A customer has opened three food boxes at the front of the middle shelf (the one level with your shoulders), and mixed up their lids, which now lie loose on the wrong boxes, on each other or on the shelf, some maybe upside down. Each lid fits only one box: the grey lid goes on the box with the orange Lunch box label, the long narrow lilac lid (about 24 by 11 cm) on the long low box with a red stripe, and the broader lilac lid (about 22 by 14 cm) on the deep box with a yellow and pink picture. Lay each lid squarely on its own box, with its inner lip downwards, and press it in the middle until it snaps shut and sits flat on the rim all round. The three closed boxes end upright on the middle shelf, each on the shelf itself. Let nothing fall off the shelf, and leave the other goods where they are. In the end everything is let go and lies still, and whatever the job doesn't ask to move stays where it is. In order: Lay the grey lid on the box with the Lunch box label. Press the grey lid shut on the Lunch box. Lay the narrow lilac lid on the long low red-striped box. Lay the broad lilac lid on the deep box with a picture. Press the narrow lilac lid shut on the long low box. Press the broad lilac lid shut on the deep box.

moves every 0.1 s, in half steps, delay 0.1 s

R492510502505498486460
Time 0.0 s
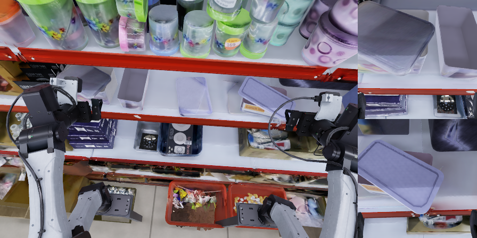C560 R605637340504555583600502494098 L427641350506556582600498494098

R484520507510494471460
R472536510515492447460
R470544510518492429473
R474552505515498417485
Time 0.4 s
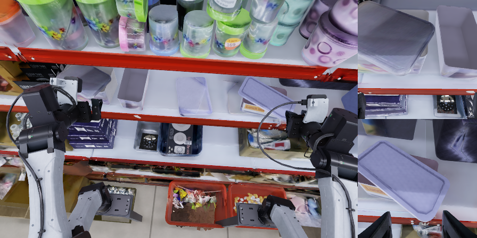C560 R600641343506547588599486501041 L427641350506556582600498494098

R486554505511506411500
R494552506509514407500
R498550506507520403500
R502548502503524402500
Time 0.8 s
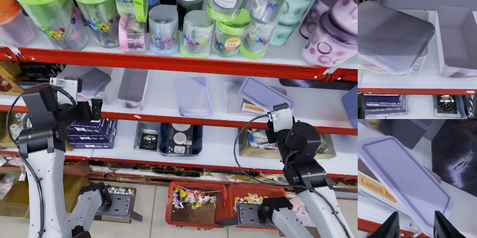C560 R591649346517531594585447503033 L427641350506556582600498494098

R504548502499528402500
R506550502491530406500
R506550500485532413500
R506542498484530421500
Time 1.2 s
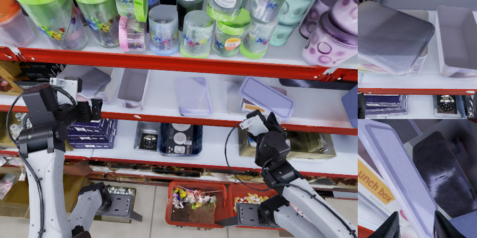C560 R586656349533514593553415494033 L427641350506556582600498494098

R504536498484528427500
R504534500482526435500
R502536502481524437500
R508530506481520447500
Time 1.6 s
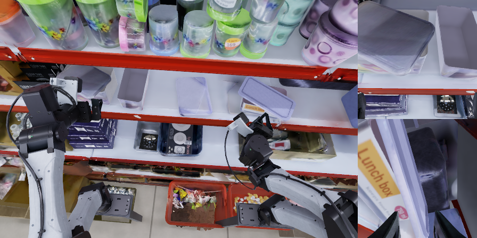C560 R585661351547502588523403490033 L427641350506556582600498494098

R510528507480518455500
R510518503482512469500
R508510500489508481500
R506498498496504492500
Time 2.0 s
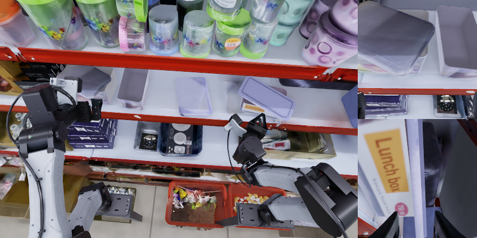C560 R585665352553499585502400497033 L427641350506556582600498494098

R504500498
hold
R502496498
R502496498
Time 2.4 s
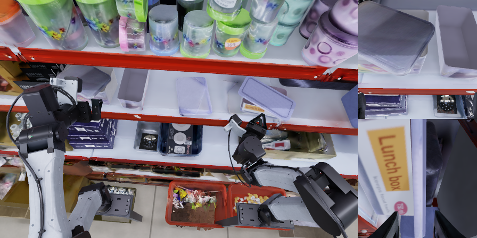C560 R585665352553499585500400499033 L427641350506556582600498494098

R502496498
hold
hold
R511496515
R522496533
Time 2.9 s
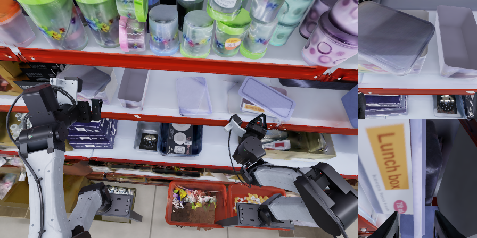C560 R585665352554499584499400499033 L427641350506556582600498494098

R524496545
R513494551502492500500
R501494546502490502500
R496494540502490502500
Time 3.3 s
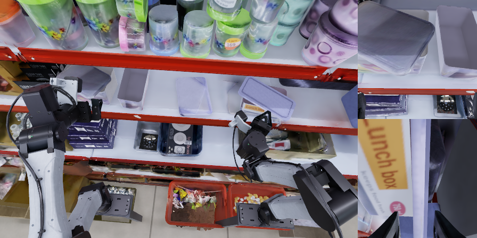C560 R591665356557499582499400500033 L427641350506556582600498494098

R492492531504490502500
R491496525504492502500
R491496519502492502500
R491496517502494502500
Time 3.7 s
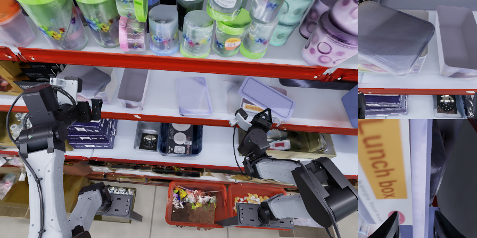C560 R592665358556499583499400500033 L427641350506556582600498494098

R493494516504494502500
R493492514504496502500
R493494512
R494496508
